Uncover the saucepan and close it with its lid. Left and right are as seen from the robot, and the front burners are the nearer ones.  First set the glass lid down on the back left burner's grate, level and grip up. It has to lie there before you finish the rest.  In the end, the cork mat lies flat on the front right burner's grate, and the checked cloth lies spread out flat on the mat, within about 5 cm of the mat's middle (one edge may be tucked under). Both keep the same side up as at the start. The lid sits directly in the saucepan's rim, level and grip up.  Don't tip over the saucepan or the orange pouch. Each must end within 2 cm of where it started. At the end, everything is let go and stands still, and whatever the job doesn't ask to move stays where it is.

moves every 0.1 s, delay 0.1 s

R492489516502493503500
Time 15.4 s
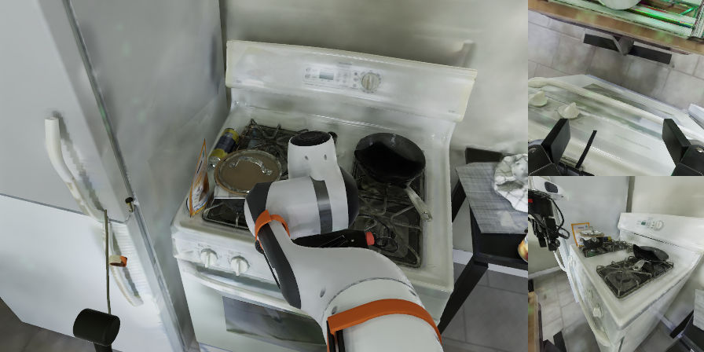C547 R531706372513598482599489509088e536617267

R485478532505486506500
R478467547507480509491
R474463555507477511491
R473463558506475512490
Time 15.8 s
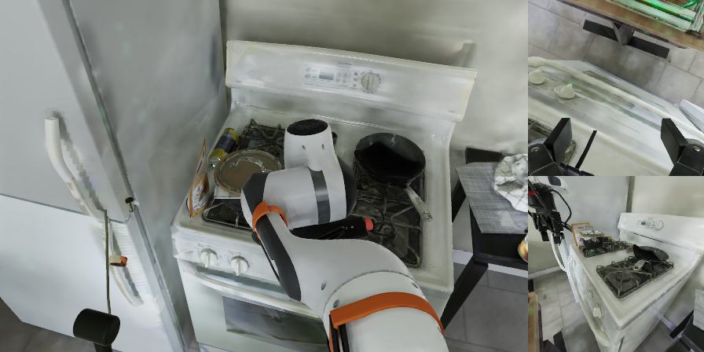C547 R527698381510599490597492523078e538615270

R472465559506475513500
R472472557505476513493
R473477553505478512500
R477483546504481510500
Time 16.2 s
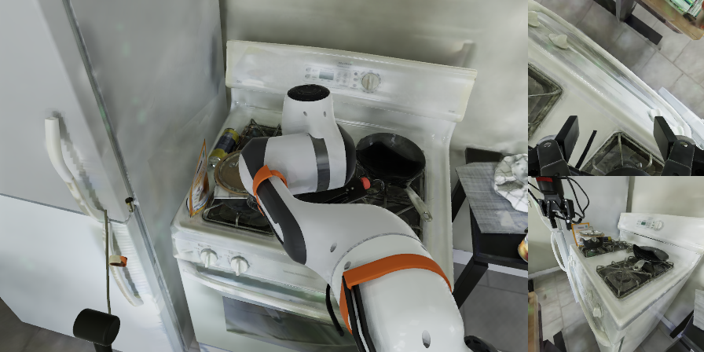C547 R521689395502600498590499543072e540612278

R477487545504482510500
R477488546505481510500
R478490543505483509500
R478493545505483509491
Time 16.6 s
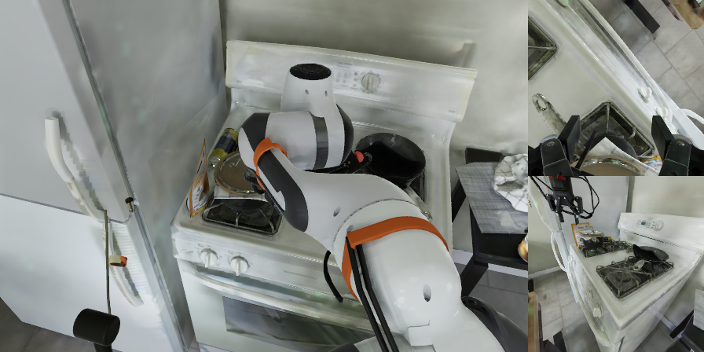C547 R515685407494600502581503558071e541610287

R476495547505482509491
R477496545504483509494
R477499547505482509500
R477502549505482510500
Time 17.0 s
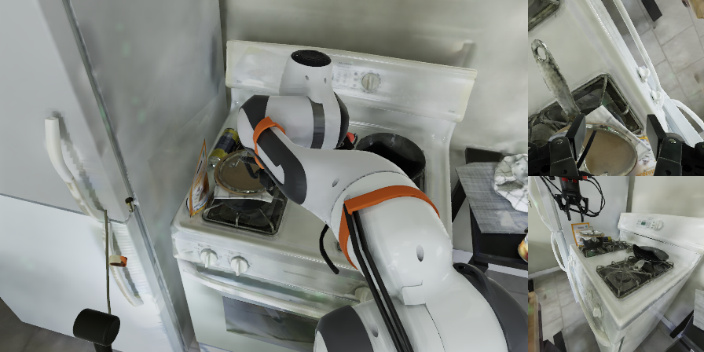C547 R508684420486599506569506572062e541609298

R477503548505483509500
R477504549505483509492
R477505549505482509492
R477504547505483509494
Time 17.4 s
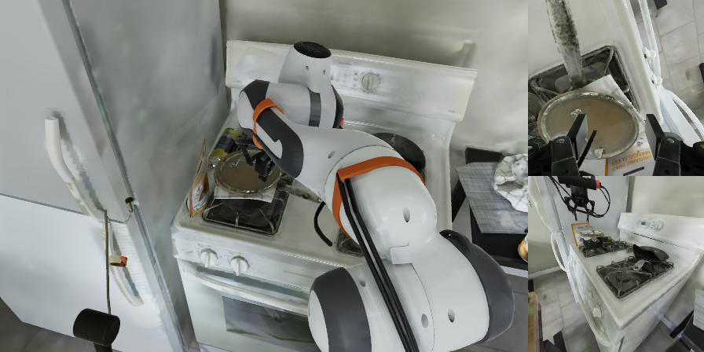C547 R502685432477597507556507583054e540609309

R483503537504487507500
R485502532504489506500
R487501528504490506500
R487500526504491505500
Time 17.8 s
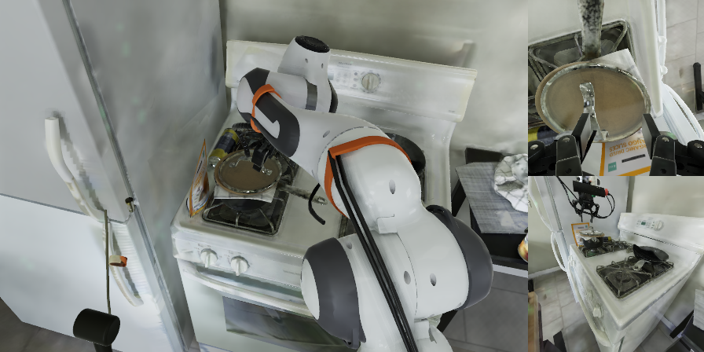C547 R498687441472596506546508589054e539611318

R489500524504492505500
R490500521503493504500
R491501519503494504500
R492500517503495504500
